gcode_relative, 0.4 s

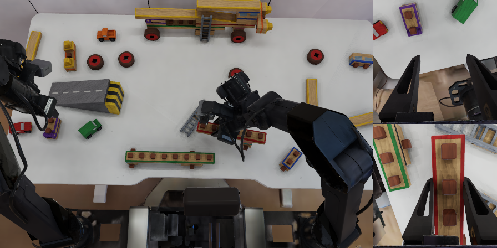R 275 -51 94, 6 43 -90, 98 -21 -4, 31. L 286 387 187, 5 -4 -100, -25 -97 3, 53. Camera -1 33 954, 32 0 -95, 0 -100 0

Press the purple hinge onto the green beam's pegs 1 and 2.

T1 G91 G1 X-16.6 Y19.1 Z2.5 A1.4 B-1.2 C5.5 S0.0
T2 G91 G1 X5.2 Y24.6 Z-36.8 A1.1 B1.9 C4.8 S53.3
